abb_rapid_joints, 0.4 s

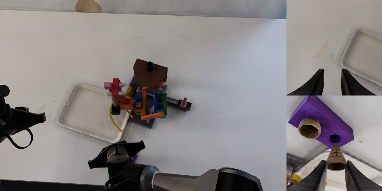R joints 70 112 -70 -39 38 -102, 190 97 70, 46 20 -87, -41 91 0, 23. L joints 8 49 -45 -2 54 1, 227 331 247, 58 12 -80, 17 -99 -3, 22. Camera -1 -14 873, 43 4 -90, 6 -100 -2
T_ROB_R: MoveAbsJ [70.1,112.2,-70.3,-38.7,38.2,-101.9], vmax, fine, tool0;
T_ROB_R: g_MoveTo 23.2;
T_ROB_L: MoveAbsJ [7.6,48.6,-45.5,-1.7,53.9,0.8], vmax, fine, tool0;
T_ROB_L: g_MoveTo 22.1;

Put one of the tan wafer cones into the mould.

T_ROB_R: MoveAbsJ [70.3,111.4,-70.5,-38.0,39.5,-102.4], vmax, fine, tool0;
T_ROB_R: g_MoveTo 21.4;
T_ROB_L: g_MoveTo 22.9;
